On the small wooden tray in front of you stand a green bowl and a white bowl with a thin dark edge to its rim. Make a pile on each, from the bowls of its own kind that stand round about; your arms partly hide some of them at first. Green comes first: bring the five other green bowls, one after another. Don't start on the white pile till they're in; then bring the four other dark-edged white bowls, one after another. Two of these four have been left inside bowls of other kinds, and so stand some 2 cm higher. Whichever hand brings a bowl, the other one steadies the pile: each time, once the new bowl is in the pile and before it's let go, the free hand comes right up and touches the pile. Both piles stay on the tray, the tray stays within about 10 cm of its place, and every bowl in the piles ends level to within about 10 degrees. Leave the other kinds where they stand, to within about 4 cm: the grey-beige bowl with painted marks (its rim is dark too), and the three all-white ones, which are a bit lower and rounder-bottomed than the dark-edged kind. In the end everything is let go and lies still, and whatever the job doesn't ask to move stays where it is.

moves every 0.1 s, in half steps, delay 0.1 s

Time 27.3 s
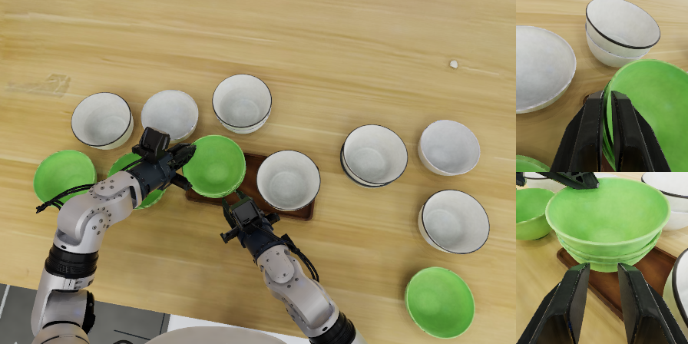C571 R492655294452540578585500552023e542642223 L476650316553551568584475453005e436633246

R499496506 L495506497
R499494506 L498504498
R499494506 L498504498
R501496504
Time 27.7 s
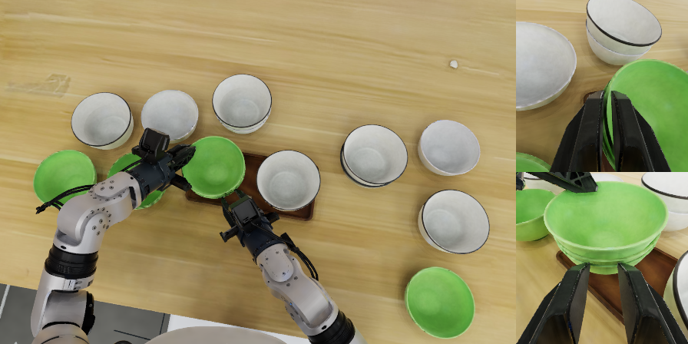C571 R492655294452540578585500552023e542642223 L476651316553551568585474453005e436633245

R500496502
R500496502
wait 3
L500500500500500498520
L500500500500500498520
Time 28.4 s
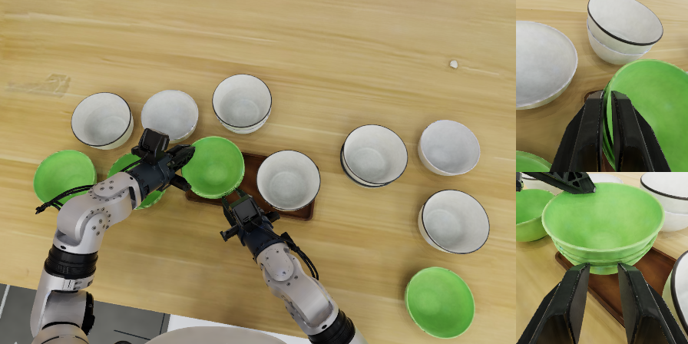C571 R493655295453540578585499552023e542642223 L476651316553551567585474453007e436633245

L500500500500500500514
hold
hold
hold
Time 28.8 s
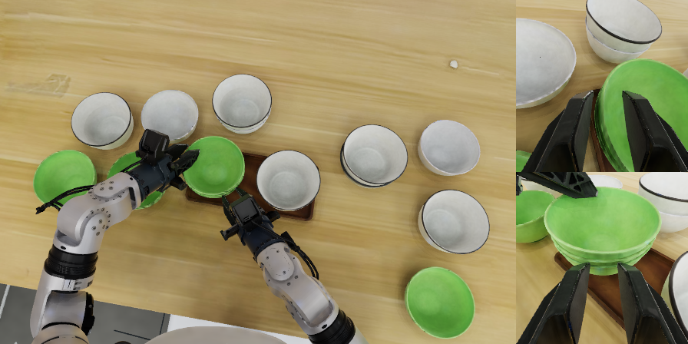C571 R493654295453540579585499552023e542642224 L476651315553551567584474453023e436633245

hold
R501498494 L496480501
R505498491 L492460499
R508498485 L477454495500496498500
R513502480 L463460493500492498500
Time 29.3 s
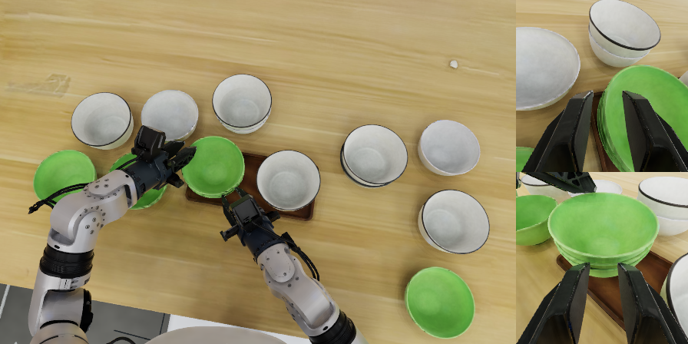C571 R493653294452538579585499552023e542642223 L474648316552552568585474454023e435632246

R515500480498498498500 L442480490500488498500
R515498480 L428494488500484500500
R514498482498496500500 L432500489500486498500
R512500484 L432494493502486498500
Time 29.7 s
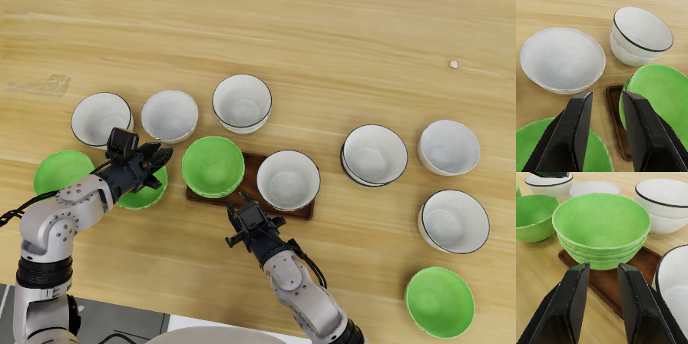C571 R495651292452538579585499552023e545641221 L464645314547553571588474461023e431631242

R512498486498496500500 L426498492502484498500
R512498488498496500500 L416502491502482498500
R509502491 L443498496502488498500
R507502493498496500500 L441498498502488500500
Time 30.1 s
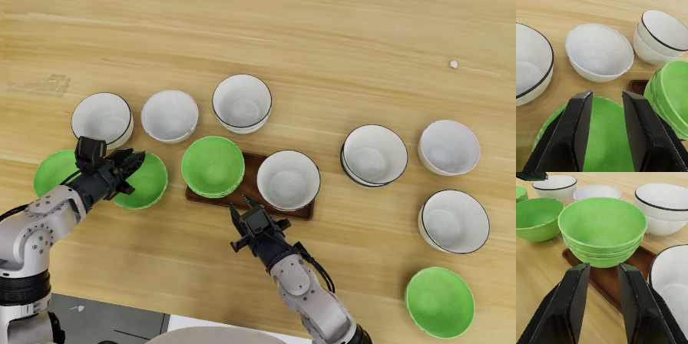C571 R496650290450537578584499554023e547641219 L452646312541552575591473469023e427629236

R509502493 L431502495500484500500
R511500492498496500500 L412506492500480500500
R509502493 L439502494502486500500
R509502495498496500500 L437502495502486500500
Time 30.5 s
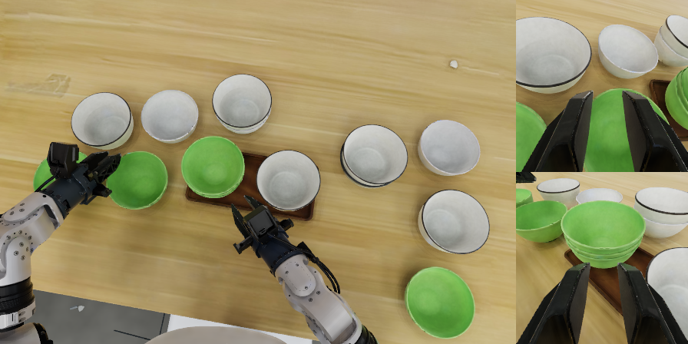C571 R497648289448536577583499556023e548640219 L441646311535552578593473477023e425627233

R509500495498494500500 L428502492500484500500
R512498496498494500500 L410506490500480500500
R508498497 L436502493500486502500
R508496499500494500500 L436504493500486502500
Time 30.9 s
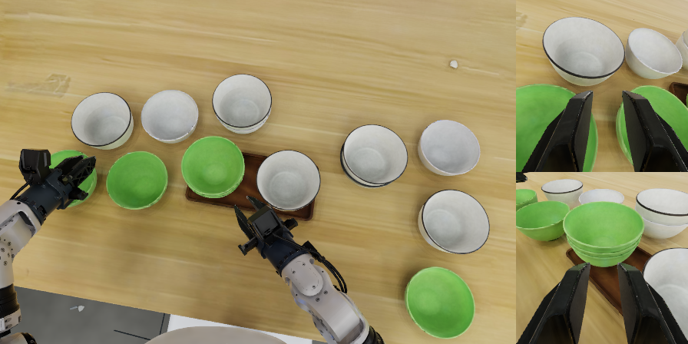C571 R498647289445535576581500559023e550640219 L429647309528551581595472485023e423625230

R510494499500492500500 L428504492500486502500
R512494500500492500500 L416506489500482500500
R508496501 L434504491500486500500
R508496501500496500500 L444504492500488500500
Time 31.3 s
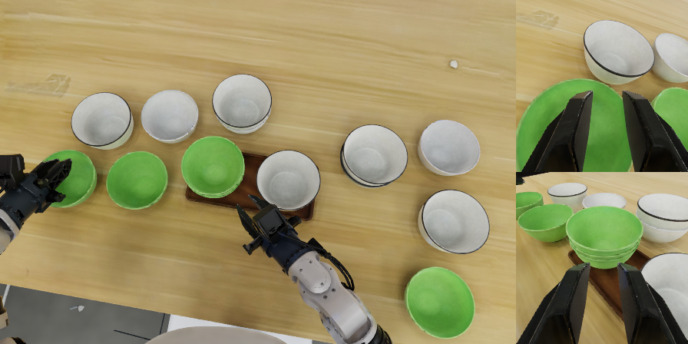C571 R499646289442534574578500562023e552639219 L420648309522551583596472491023e422624229

R508498501 L450502491500490502500
R508498501500496500500 L452502490500490502500
R508498499 L458502492498492502500
R508500501 L465502493498492502500
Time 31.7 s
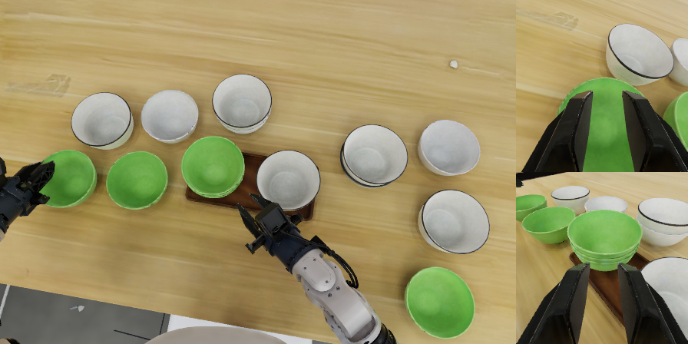C571 R500644289439533572577500564023e553638220 L411649307517551584596472497023e421623228

R508502501500498498500 L471502494498494502500
R506502501 L475498495500494502500
R506502501 L475500495
R508504501 L475498495500494502500
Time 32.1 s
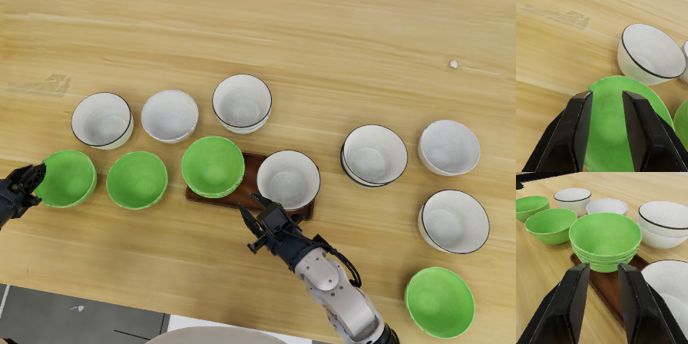C571 R500643289438532572576500565023e554638220 L408649307515552584596472500023e420622228

R508504501498500500500 L475498495
R508506499 L484496498
R506506499 L488498498
R508510501 L492496499
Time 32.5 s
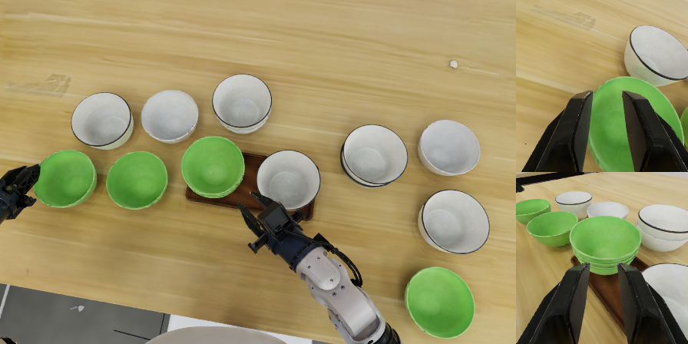C571 R500642289437531572575500566023e554638220 L405649306513552585596472502023e420621229

R508510501 L492498497
R506510499 L494498497
R504506499 L494498499
R502504500 L494498499
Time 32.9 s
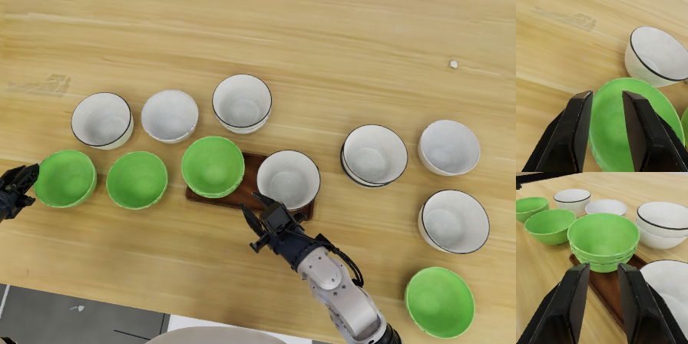C571 R501643289438532572576500565023e554637220 L405649307513551585596472502023e420621229

L496500499
hold
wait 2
L498510500
L496520503
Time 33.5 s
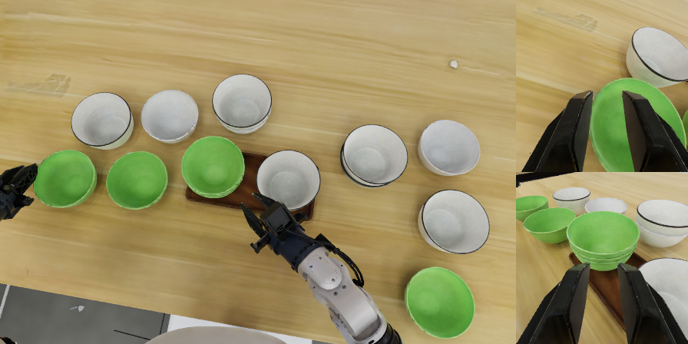C571 R501644289438533571576500565023e554637219 L404649306512552585596473503023e420621229

L495538505
L499552504
L500552500
L502542500
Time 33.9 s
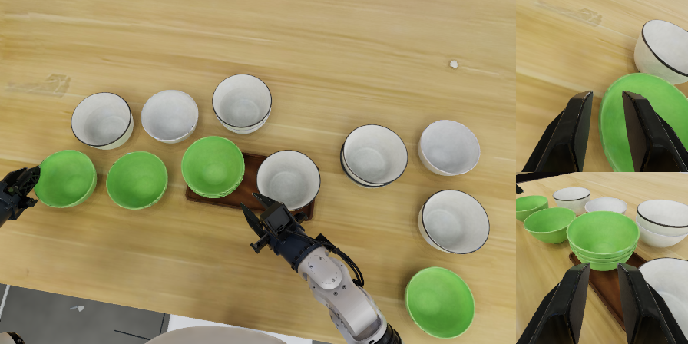C571 R501644289438533571576500565023e554637219 L403655307511551585596473503023e421623230

L504526499
L506514501
L508508501500502498477
L508506503500502498477
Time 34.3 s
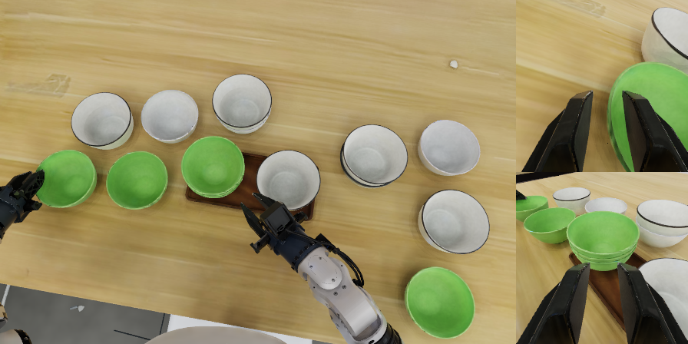C571 R501644289438533571576500565023e554637219 L402658307511552585596474503017e422624231

L508506503500502498490
L506506501
L506506499
L504506499
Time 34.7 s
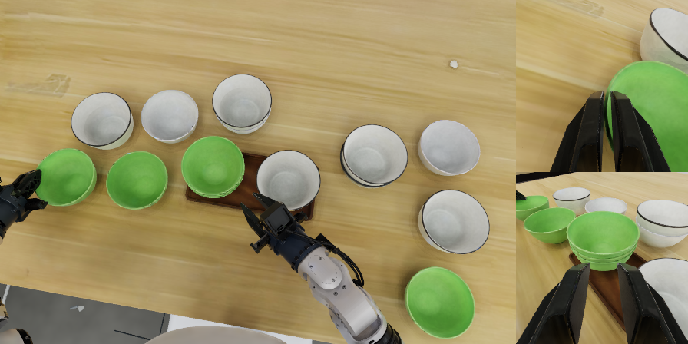C571 R501644289438533571576500565023e554637219 L403658307512551585596474503005e422624231

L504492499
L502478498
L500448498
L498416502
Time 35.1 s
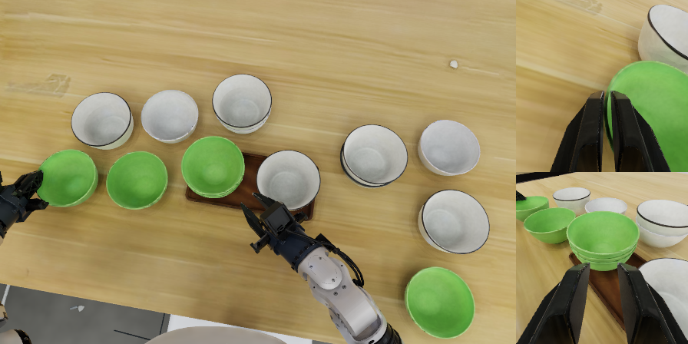C571 R501644289438533571576500565023e554637219 L403658306512553584596473503005e421623231

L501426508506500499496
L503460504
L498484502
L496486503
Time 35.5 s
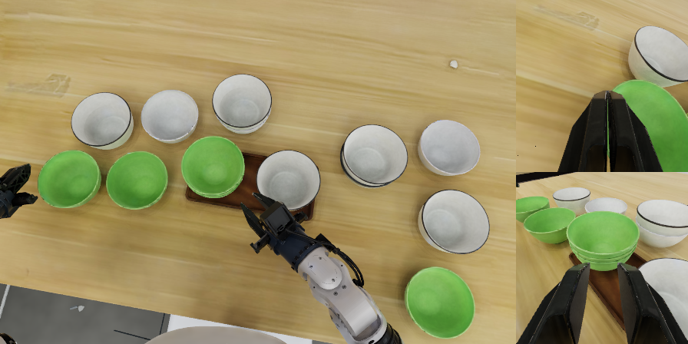C571 R501644289438533571576500565023e554637219 L404649307512553584596472503000e419620230

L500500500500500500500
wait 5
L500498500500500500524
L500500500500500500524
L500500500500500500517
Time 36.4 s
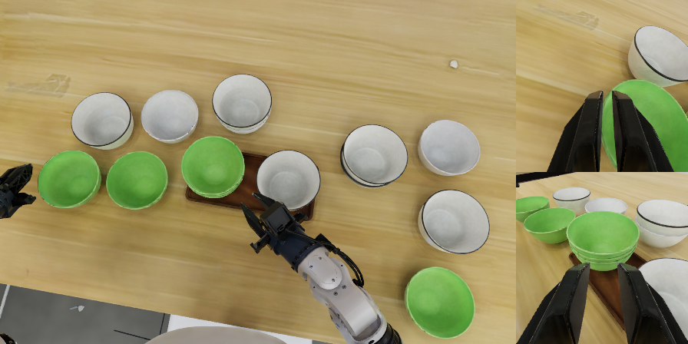C571 R501644289438533571576500565023e554637219 L404649307513553584596472503014e419620230

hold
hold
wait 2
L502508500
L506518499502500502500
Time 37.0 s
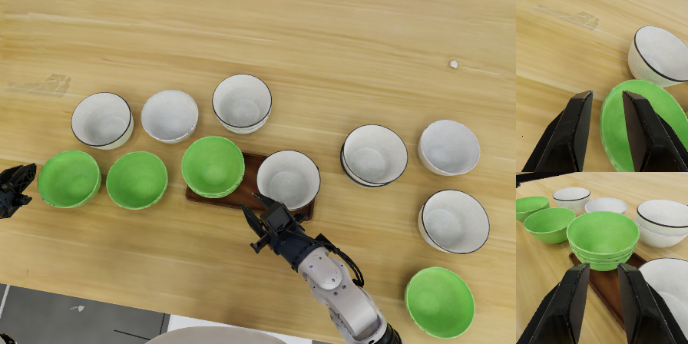C571 R501644289438533571576500565023e554637219 L404649307513553584596472503024e420621230

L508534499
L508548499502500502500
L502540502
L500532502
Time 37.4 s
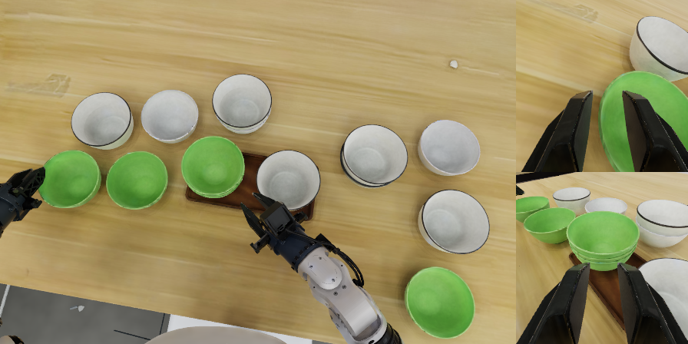C571 R501644289438533571576500565023e554637219 L405655307512552585596472503024e421623229

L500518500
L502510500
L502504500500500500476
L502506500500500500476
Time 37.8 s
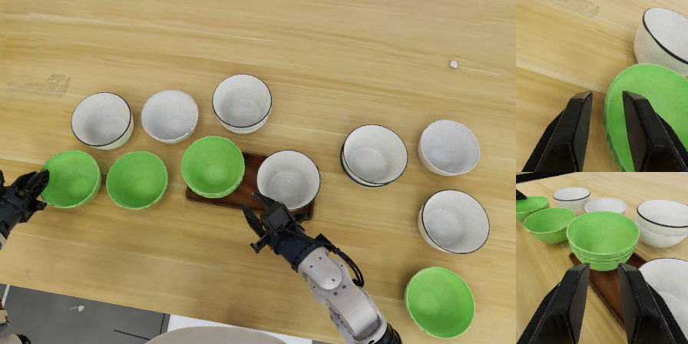C571 R501644289438533571576500565023e554637219 L405658307512551585596473503017e422624230

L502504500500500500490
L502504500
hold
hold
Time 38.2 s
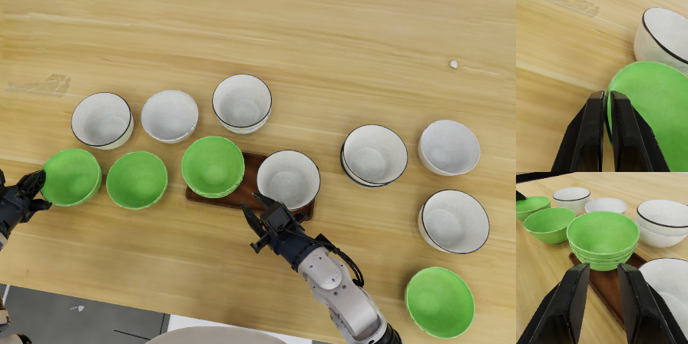C571 R501644289438533571576500565023e554637219 L405658307512551585596473503004e422625229

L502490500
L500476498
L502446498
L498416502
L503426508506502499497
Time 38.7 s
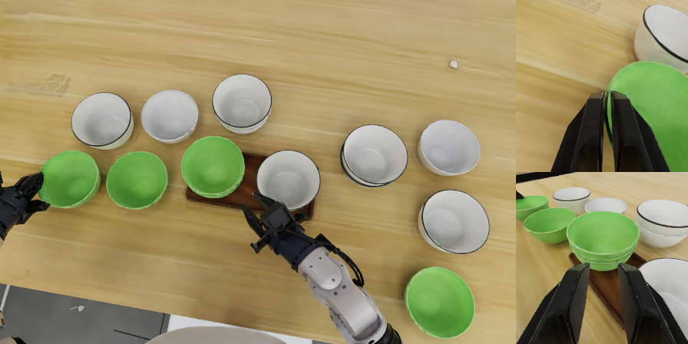C571 R501644289438533571576500565023e554637219 L405655305511554583596473504004e421623229

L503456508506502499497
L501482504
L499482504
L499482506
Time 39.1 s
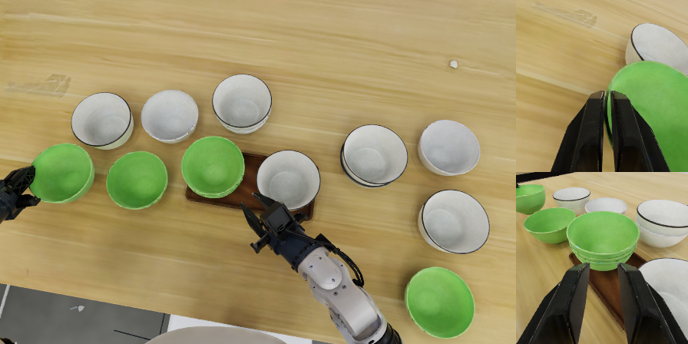C571 R501644289438533571576500565023e554637219 L405649306512554584596473504004e420621228

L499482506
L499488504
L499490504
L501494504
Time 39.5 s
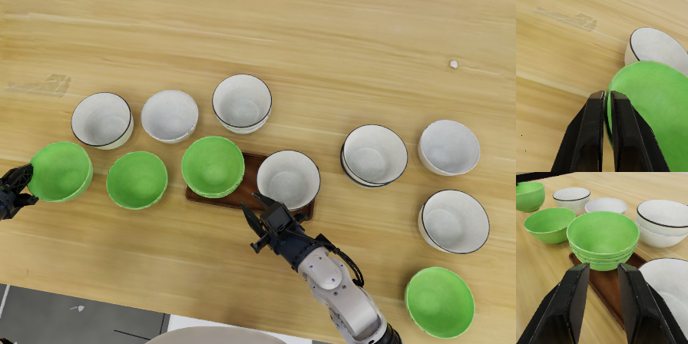C571 R501644289438533571576500565023e554637219 L405648306512552584596473503004e420621228

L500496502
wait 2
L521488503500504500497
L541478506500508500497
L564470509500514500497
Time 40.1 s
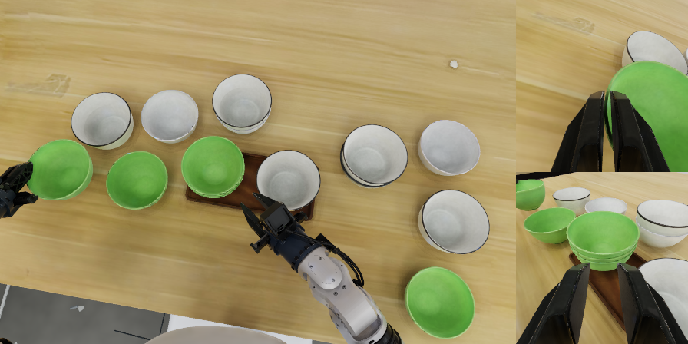C571 R501644289438533571576500565023e554637219 L407646307513551585596473501004e420621229

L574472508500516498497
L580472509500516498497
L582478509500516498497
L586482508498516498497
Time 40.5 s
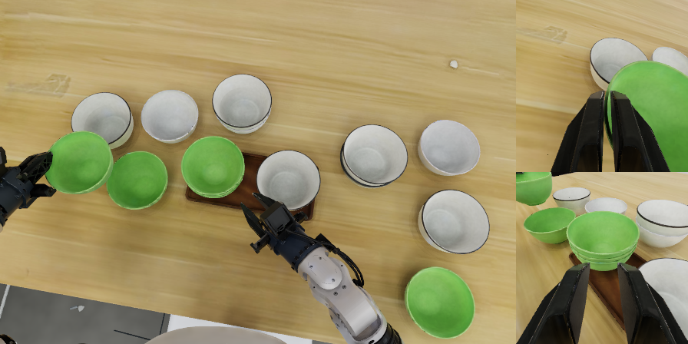C571 R501644289438533571576500565023e554637219 L419640309521550584596474492004e420621230

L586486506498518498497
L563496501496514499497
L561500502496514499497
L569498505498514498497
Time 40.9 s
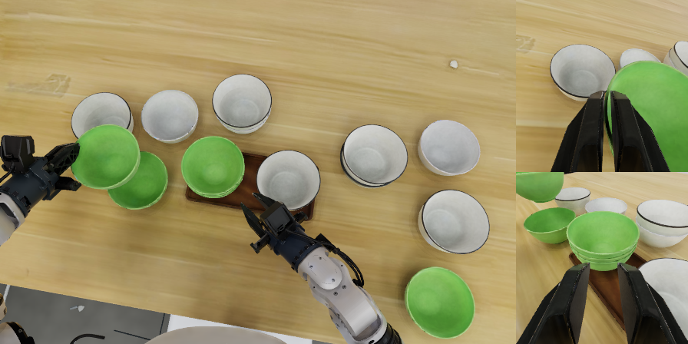C571 R501644289438533571576500565023e554637219 L431636311528550582595474483004e421623233

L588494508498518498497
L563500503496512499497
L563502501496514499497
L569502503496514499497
